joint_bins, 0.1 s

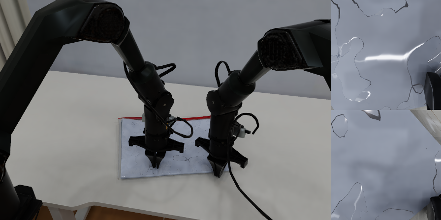R joints 37 144 -82 1 38 65, 303 -77 13, -9 -6 -99, -46 -88 9, 0. L joints -36 137 -69 7 26 -44, 293 95 22, -3 2 -100, 2 -100 -2, 0. Camera -227 -35 635, 77 15 -62, 20 -98 0

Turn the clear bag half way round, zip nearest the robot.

126 133 114 128 136 124 0 128 128 128 128 128 128 0
